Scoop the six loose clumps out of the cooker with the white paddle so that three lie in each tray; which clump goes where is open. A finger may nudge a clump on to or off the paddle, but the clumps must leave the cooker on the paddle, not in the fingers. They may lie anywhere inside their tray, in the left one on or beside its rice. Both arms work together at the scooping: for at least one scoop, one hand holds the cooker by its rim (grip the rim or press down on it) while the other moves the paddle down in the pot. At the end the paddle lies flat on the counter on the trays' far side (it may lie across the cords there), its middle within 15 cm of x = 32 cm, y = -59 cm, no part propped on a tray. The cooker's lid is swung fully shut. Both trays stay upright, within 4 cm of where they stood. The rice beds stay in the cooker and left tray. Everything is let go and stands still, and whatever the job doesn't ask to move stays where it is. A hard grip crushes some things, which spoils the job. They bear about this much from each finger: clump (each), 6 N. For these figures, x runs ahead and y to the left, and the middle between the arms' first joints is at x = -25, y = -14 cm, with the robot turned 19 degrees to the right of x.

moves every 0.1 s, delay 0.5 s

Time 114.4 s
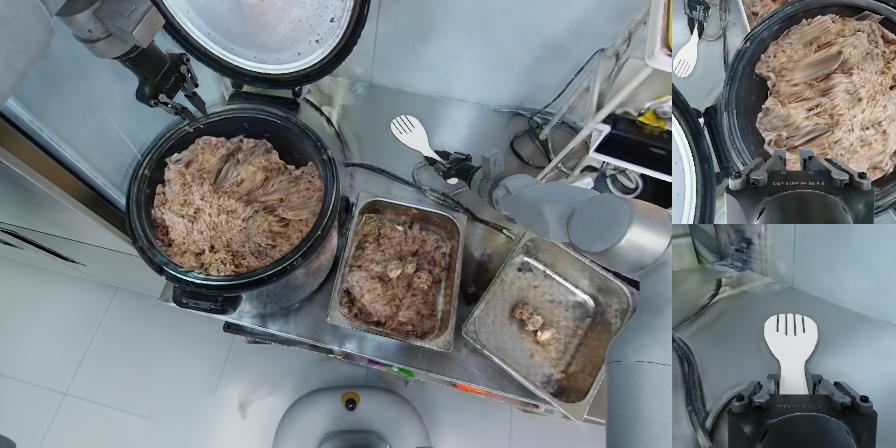C566 R565717400457551575587499550032e594607289 L442626353521597510450519416016e417542256

R500500500500500500505
hold
hold
hold
R502477496500500500513
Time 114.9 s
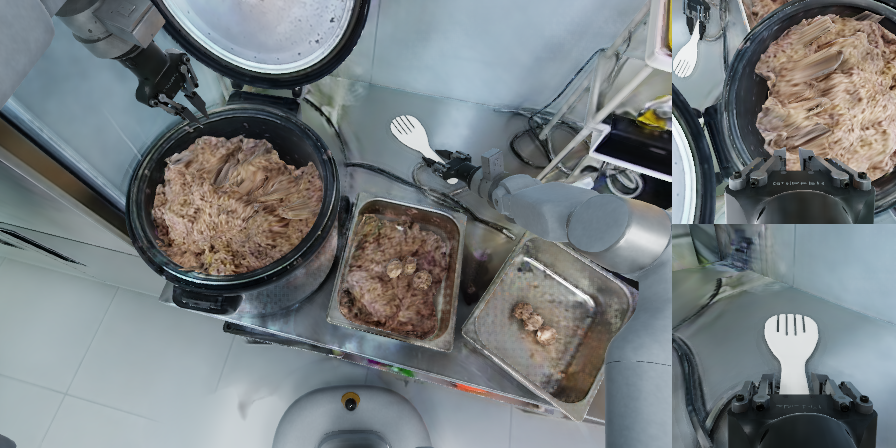C566 R565717399457551574586500550047e594607289 L442626353521597510450519416016e417542256

R504455493500500500513
R507441494501500500525
R505444491501500500518
R505446490500500501516
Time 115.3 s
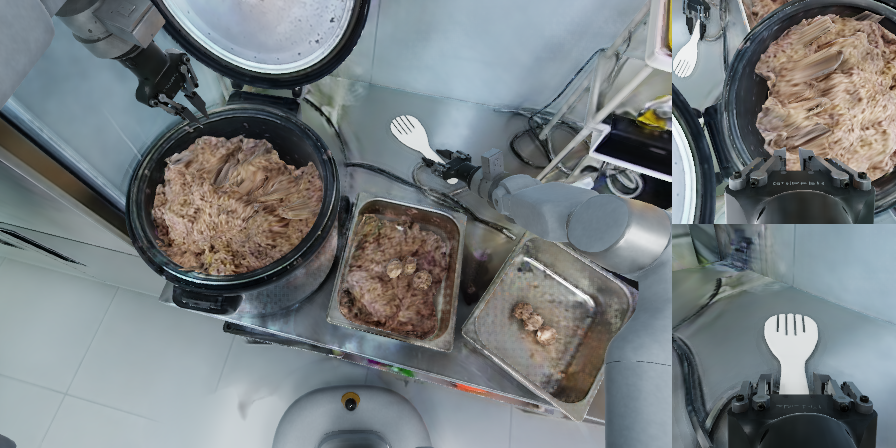C566 R565717400457551575587500550048e595604288 L442626353521597510450519416016e417542256

R505445490500500501508
R504466495500500500505
R501489498
R500503497
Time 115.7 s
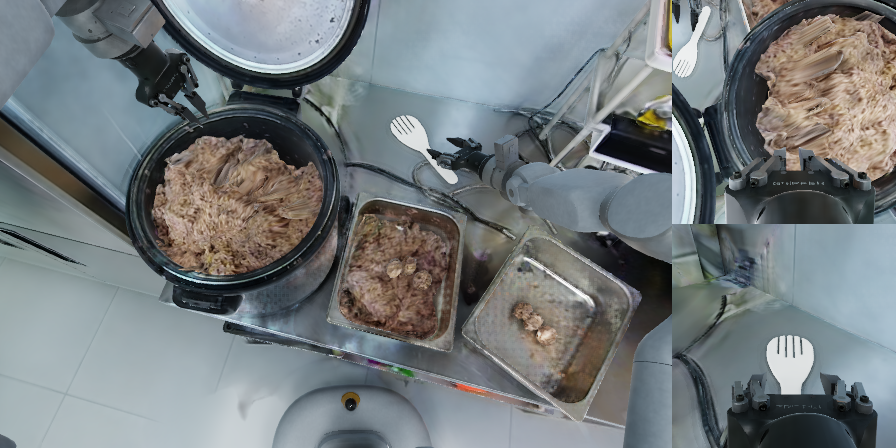C566 R567694396457551575586499550075e599586285 L442626353521597510450519416016e417542256

R500502499
hold
hold
L497498497500500501500e501497497
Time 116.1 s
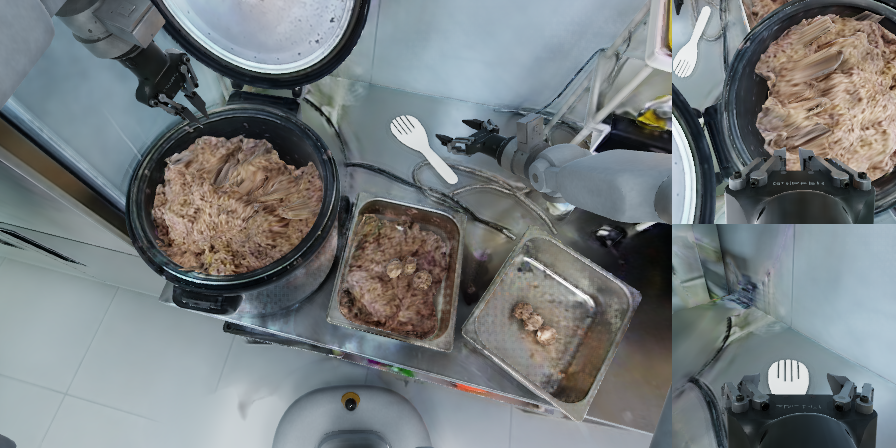C566 R568683395457550575586500550081e601575282 L442626353521597510450519416016e417542256

L488494489500499504500e502488487
L477489477501497506500e503477473
L466486464502495508500e503469458
L455487450501493508500e502466446
L449490437500491507500e503467437
L447495427500488505500e503472429
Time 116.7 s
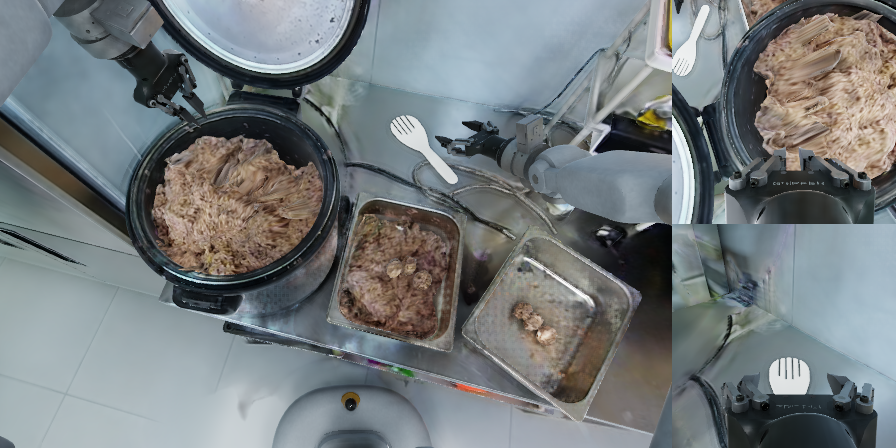C566 R568683394456551574586500551081e601575282 L440625351518598510450518415016e417539252

L452501421500487501500e503478425
L461508419500486498500e503486426
L473514424501487496500e503494431
L485517435501489494500e503499440
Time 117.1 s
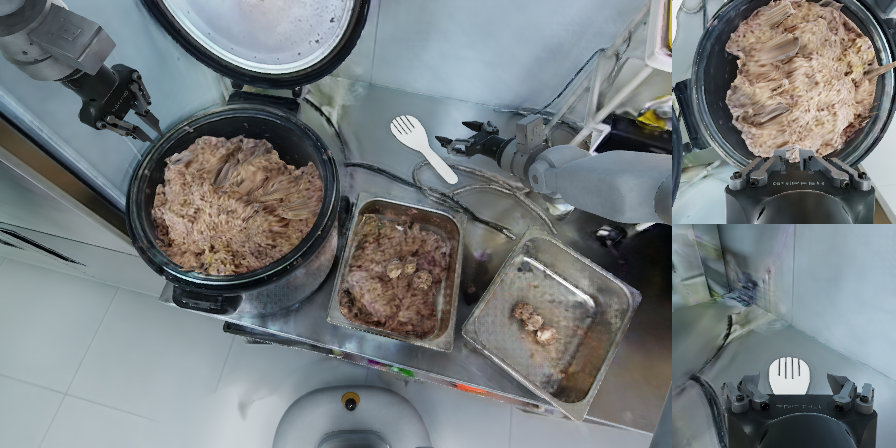C566 R568683394457551575586500551081e601575282 L419618329505599515459516410016e419527229

L494516450501492494500e502502455
L500511470501495496500e502502473
L501505487e501501489
L501501497
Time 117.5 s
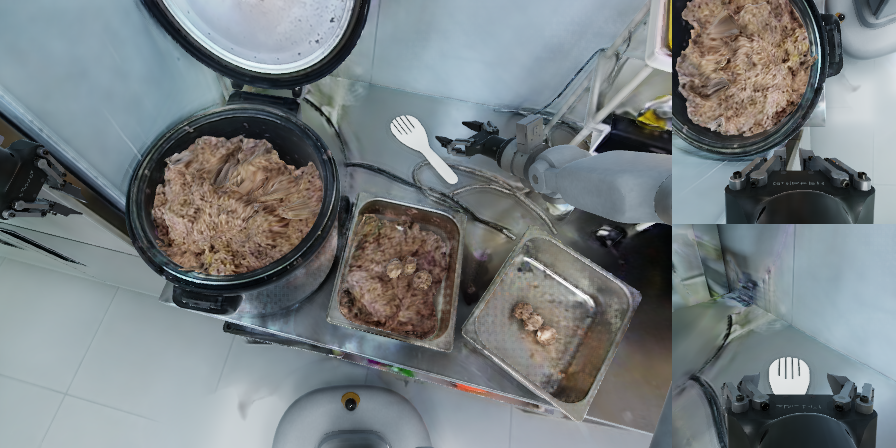C566 R568683394457551575586500551081e601575282 L405620302505598518475518405016e420521206

hold
hold
hold
R494495502501499501500e500499500
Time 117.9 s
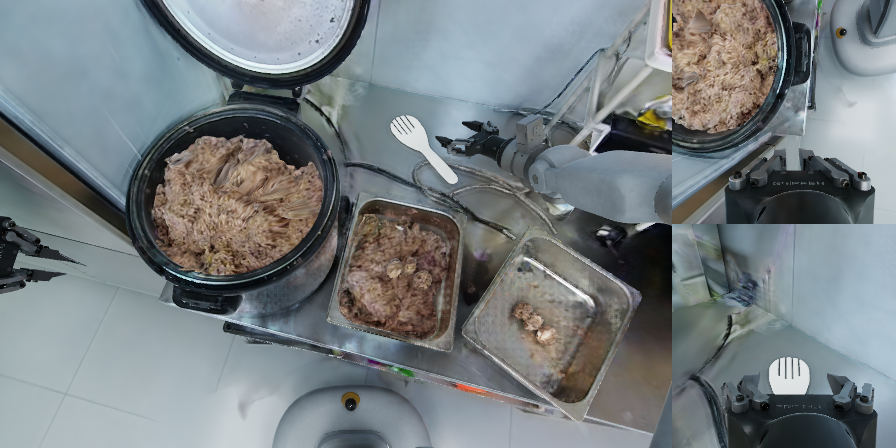C566 R568683394457551575586500551081e601575282 L404624288509598519484521403016e421521191

R476481507502495505500e500500500
R452460513503489510500e499500500
R437438516506484514500e499501501
R430420515508481516500e499501501
R431408508509479517500e498502501
R437398501510478517500e498501501
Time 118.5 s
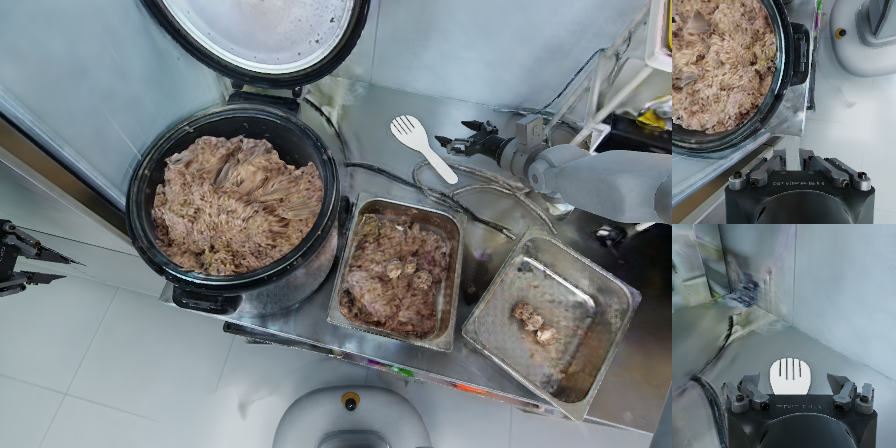C566 R564681395453549573584502553081e601575282 L404624288509598519485521403016e421521191

R450398494510479516500e499502501
R463403487510481515500e499502501
R475416484509484513500e499501501
R485436486507488510500e499501501
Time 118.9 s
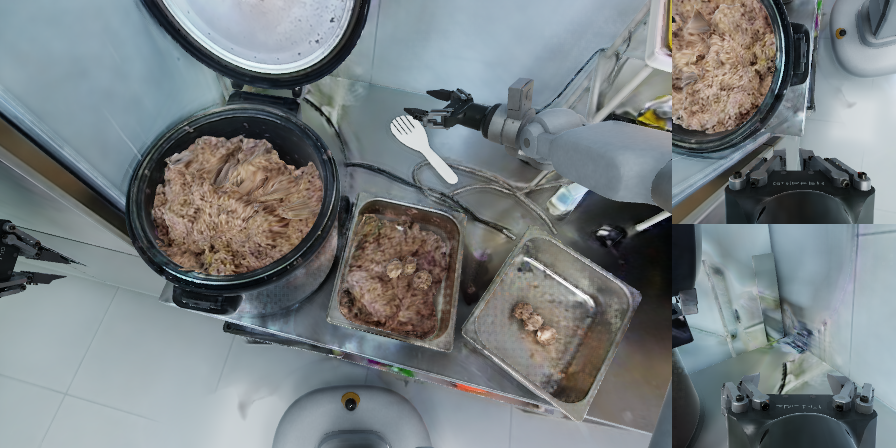C566 R535651398424529559564514576081e600576282 L404624288509598519485521403016e421521191

R493461491505493506500e499501501
R498484497502498503500e500500500
R499496500
hold
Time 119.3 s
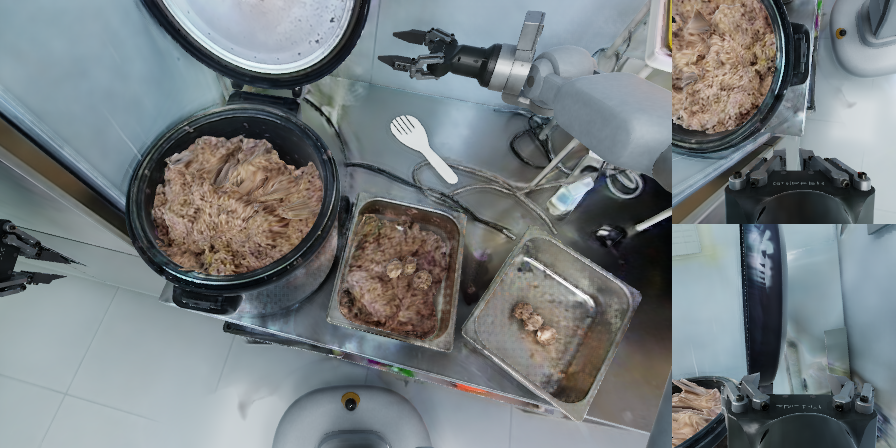C566 R518613391407505535536514592081e600576282 L404624288509598520485521403016e421521191

hold
hold
R494499501501500500491
R488499502501500499491
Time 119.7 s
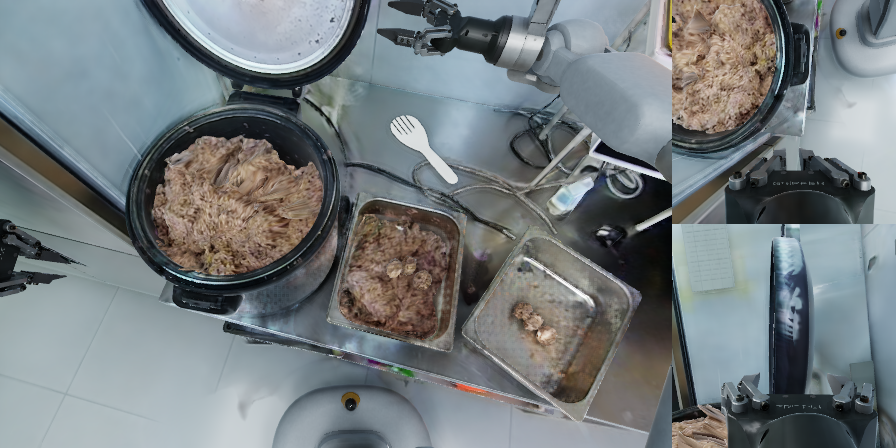C566 R517603389405499530530513595081e599577283 L404624288509598520485521403016e421521191

R484500501501500499493
R484499501
R484498501
R484498501502499500500
R489498501
R493498496504500498495
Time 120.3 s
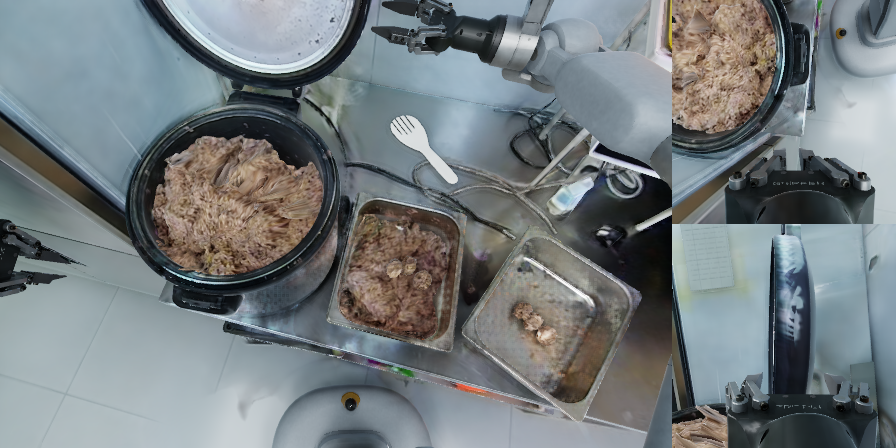C566 R512603390405499531530511595073e597576284 L404624288509598520485521403016e421521191

R494497490506500497495
R494496486507500497500
R493496484507499497500
R492496484506498497500
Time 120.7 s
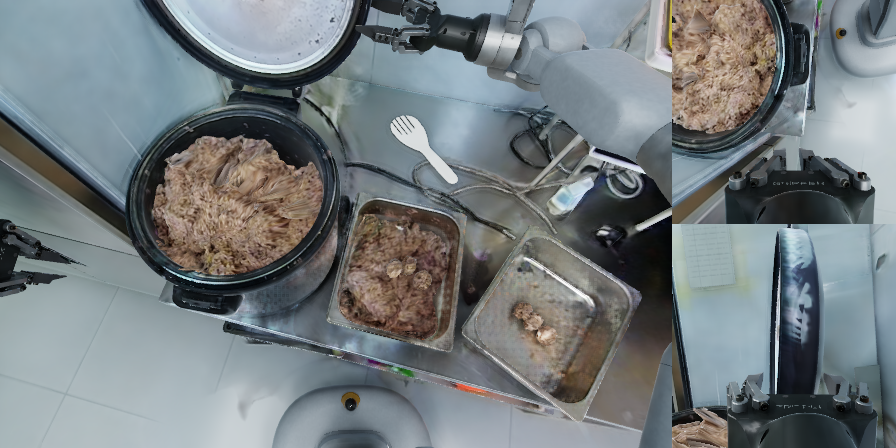C566 R507603390404499529529510595073e596575284 L404624288509598520485521403016e421521191

R491497483506498497500
R491497481507498497500
R490497479508497497500
R490498479508497497500
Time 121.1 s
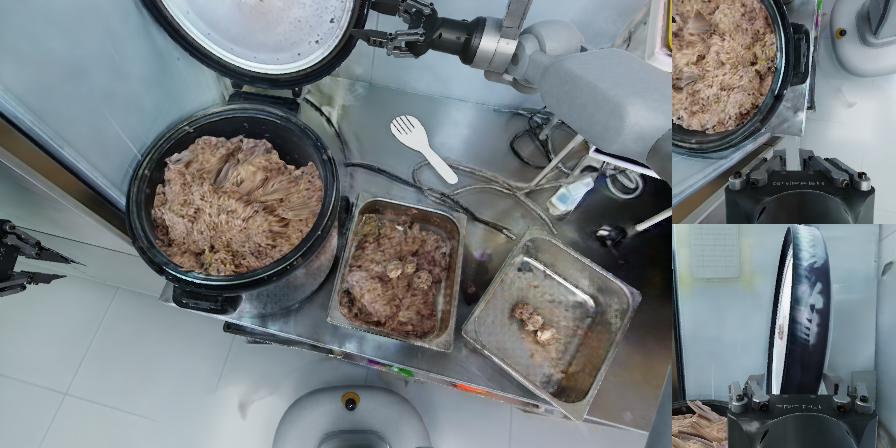C566 R506603387405501532532499595070e597571282 L404624288509598520485521403016e421521191

R491499483506498497500
R493500484505499497500
R494501483507499497500e510494492
R493502482507498497500e512496492
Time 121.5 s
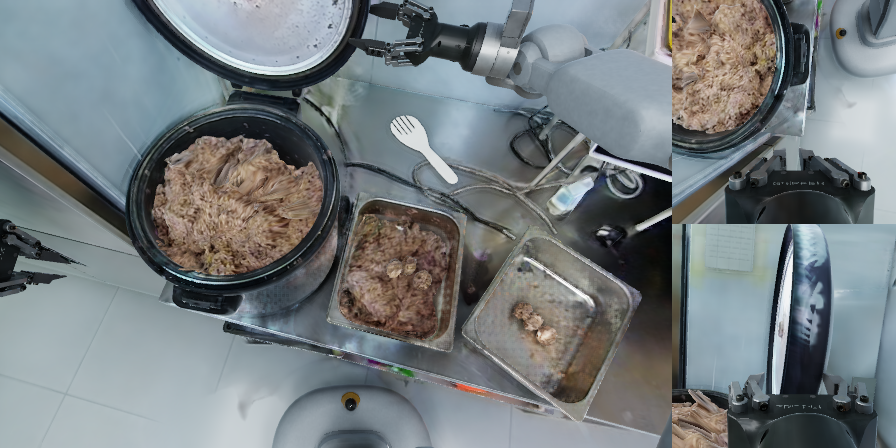C566 R505602381405502531531486594070e598566279 L404624288509598520485521403016e421521191

R493501482507499497500
R495500485506499497500
R496501486505499498500e510498493
R497503487507500497500e513501493
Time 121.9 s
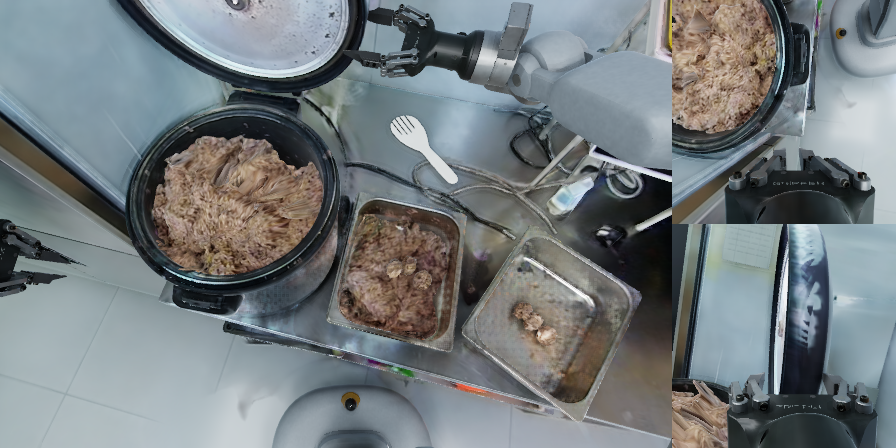C566 R503603376405503531529475592069e600562276 L404624288509598520485521403016e421521191

R497501486507500498500
R495501485507500498500
R498497491507501499500e511501493
R498497492507501499500e515506494
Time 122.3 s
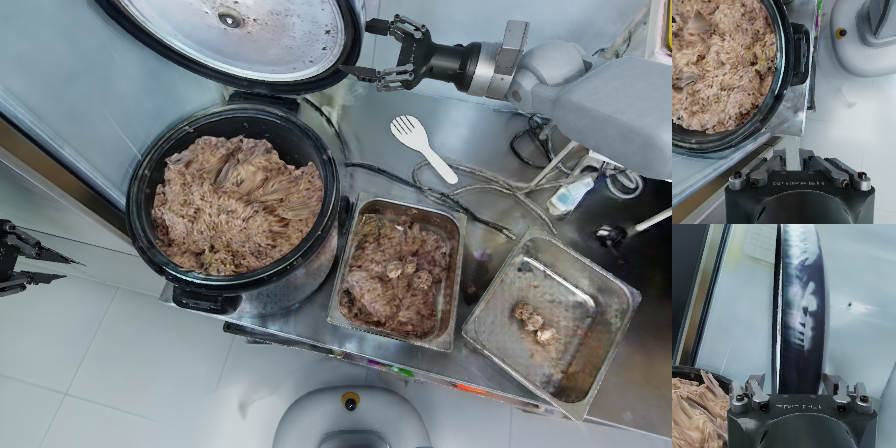C566 R501604371405505530527467590069e602560274 L404624288509598520485521403016e421521191

R499498491507501500500
R498498490508501499500
R498499489508501498500e512502493
R498497492507501499500e516509494
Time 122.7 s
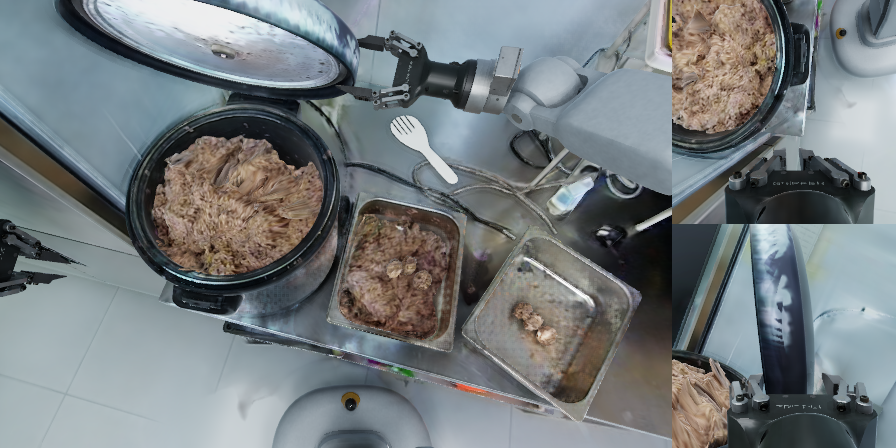C566 R499607364405506530524456587069e605559271 L404624288509598520485521403016e421521191

R499495494506501501500
R499494494508501500500
R498496492509501499500e514508494
R498496492509501500500e518514494
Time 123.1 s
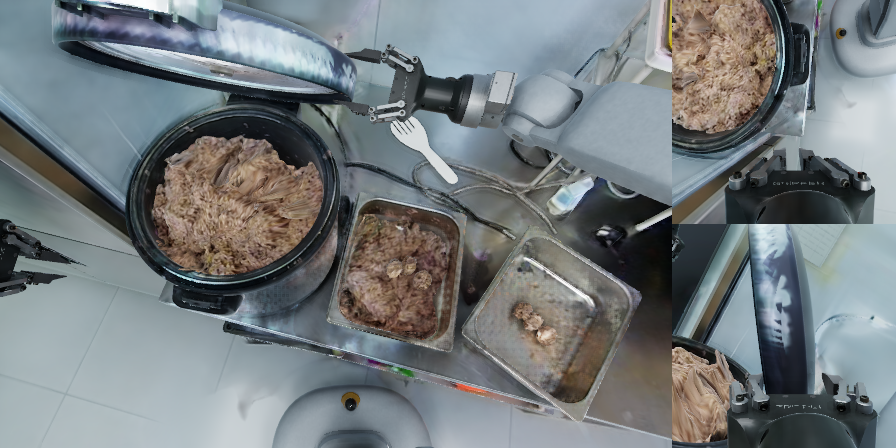C566 R498610359405508530521446581069e609559269 L404624288509598520485521403016e421521191

R499492495507502502500
R499492495507501501500
R498494494509501500500e515514495
R498495493509501501500e518520495
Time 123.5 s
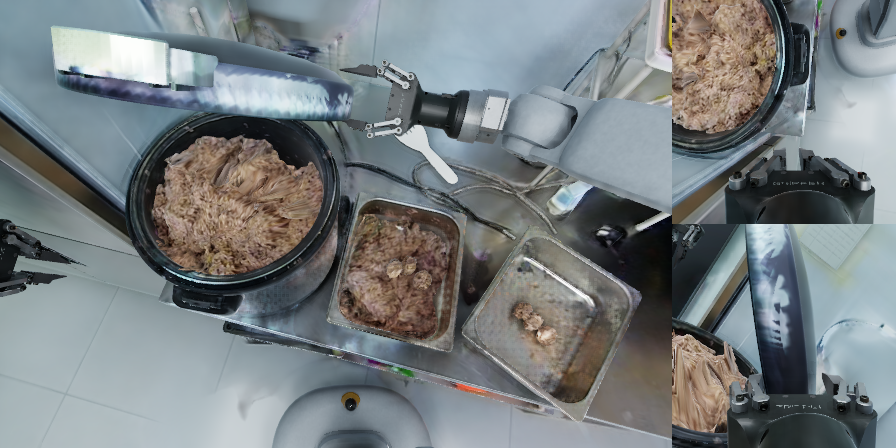C566 R497613354405509530518437576069e613561268 L404624288509598520485521403016e421521191

R498493493508501502500
R498491495507501502500
R498492495508500502500e511514496
R497494494509500501500e513518497
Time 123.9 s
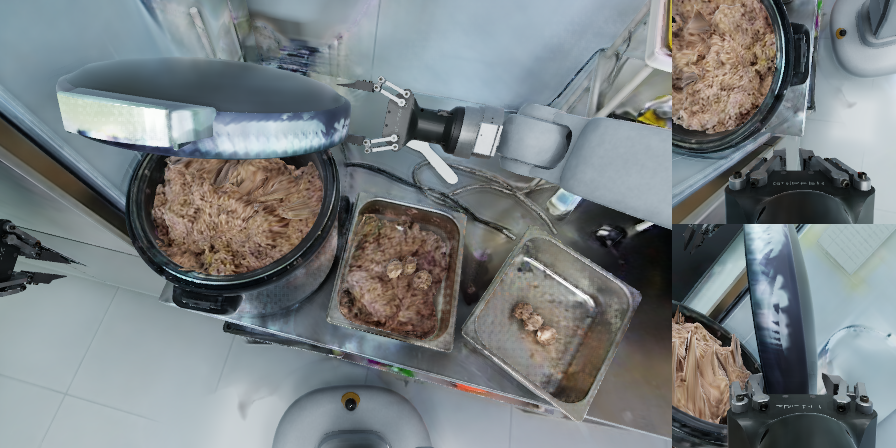C566 R496617350405509531516429569069e617565267 L404624288509598520485521403016e421521191

R497495493508501501500
R497494494509501501500
R497491495508500502500
R497493494507500502500e507511498
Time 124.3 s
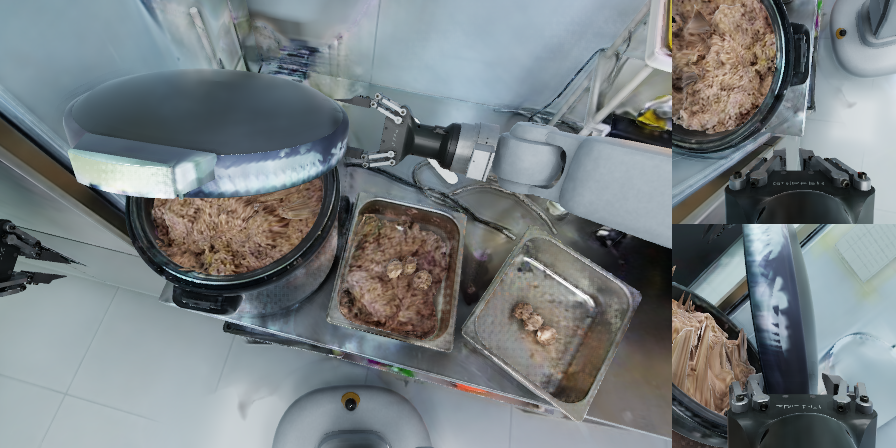C566 R495620347405508531514422561069e621571266 L404624288509598520485521403016e421521191

R497495493509500501500e507513498
R497496493509499502500
R496495494509499502500
R497493495507500502500
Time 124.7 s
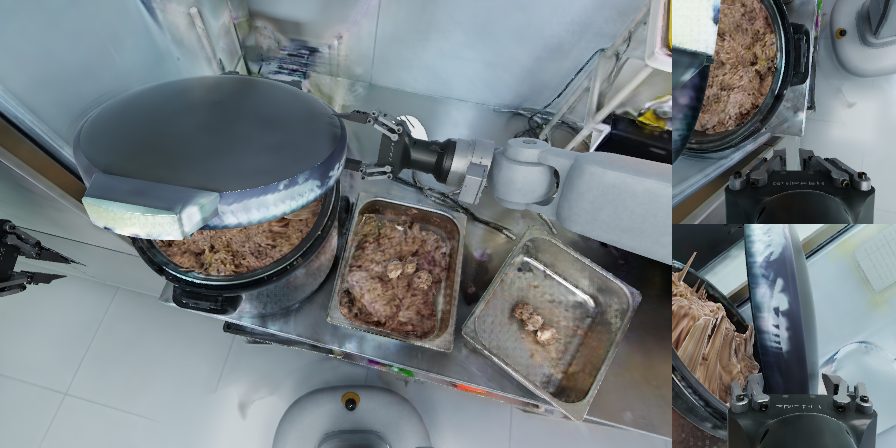C566 R494625343406508532511415552069e624576265 L404624288509598520485521403016e421521191

R497493495507500502500
R496495494509499501500
R496498493509499501500
R497494495505499502500
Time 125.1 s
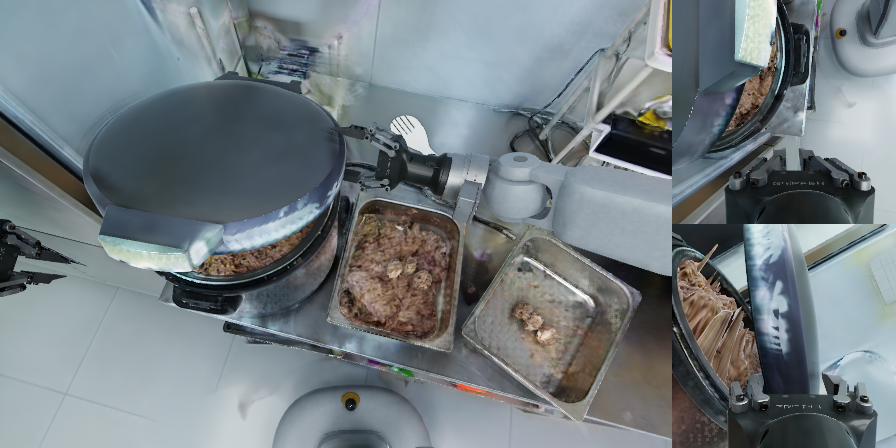C566 R494630341406507532508410542069e626580266 L404624288509598520485521403016e421521191

R497494495505499502500
R497495494508499501500
R498499493509499501500
R499499493508499501500
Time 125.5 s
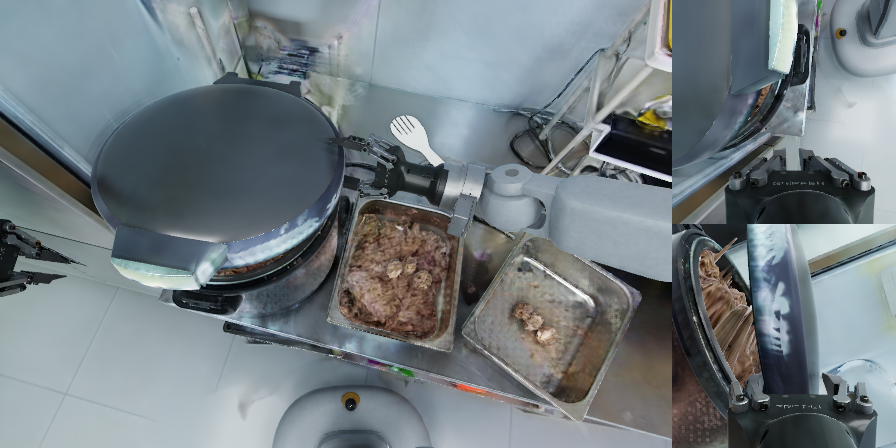C566 R493633339406506533506406533069e626581266 L404624288509598520485521403016e421521191

R499494496505499502500
R500492496504499503500
R502493496506499502500
R502495497505500502500
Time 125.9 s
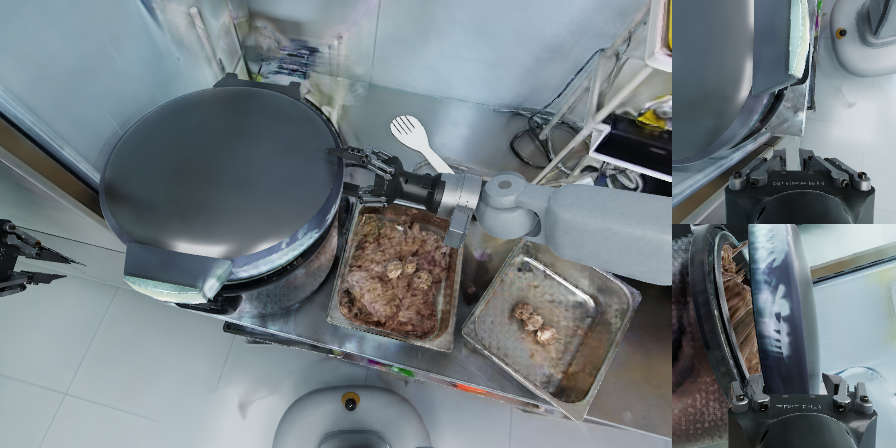C566 R493637337405505532503403524070e626583267 L404624288509598520485521403016e421521191

R503495498504500502500
R505497497504500501500
R505498498504500501500
R505499499
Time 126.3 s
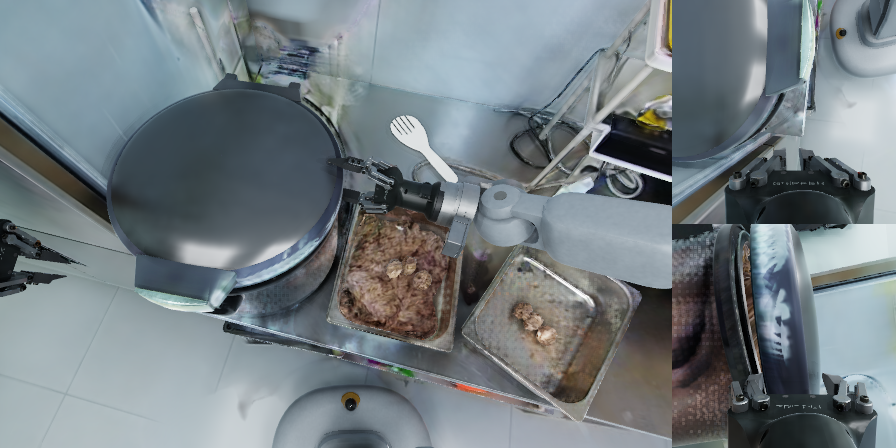C566 R494640335405504531501401517070e626585267 L404624288509598520485521403016e421521191

R506500499502500500500
R507501499
R507501499502500500500
R505495500
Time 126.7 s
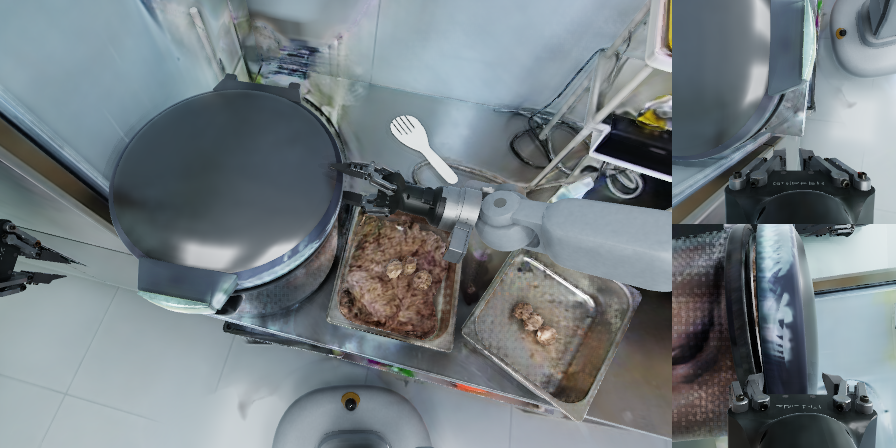C566 R495640333405502531502401512069e627586266 L404624288509598520485521403016e421521191

R505496501
R505497501502501501500
R506497500
R507496500
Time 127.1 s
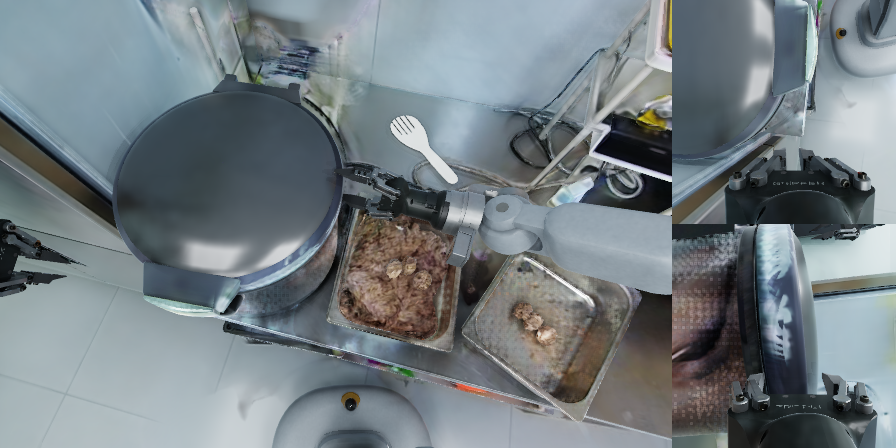C566 R497642332405503530500400510069e628587265 L404624288509598520485521403016e421521191

R508496501
R506496500
R506496500
R505497499
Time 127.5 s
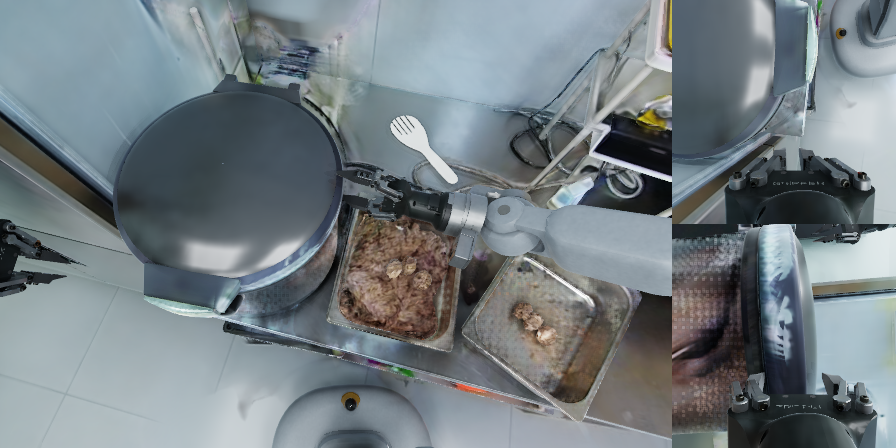C566 R498642332405502531501400508069e629587264 L404624288509598520485521403016e421521191

R503499499
hold
hold
hold
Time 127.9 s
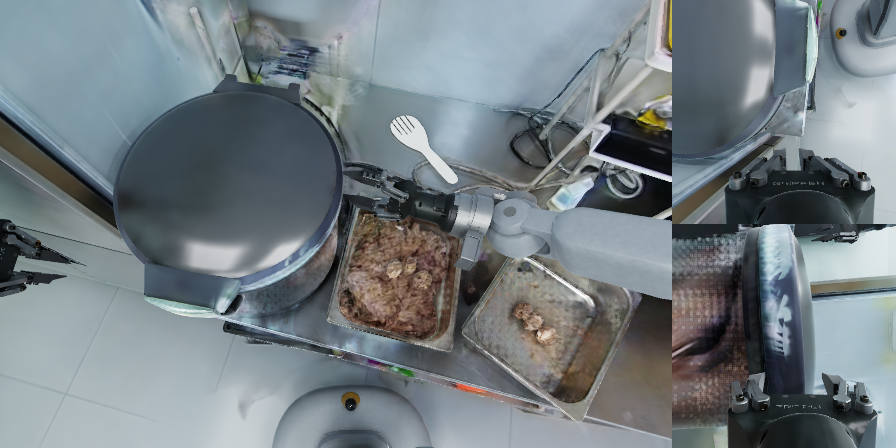C566 R500641332405501531501400508069e630587263 L404624288509598520485521403016e421521191

R513490496
R525481493
R530477494
R529477493
R517487496
R506495499
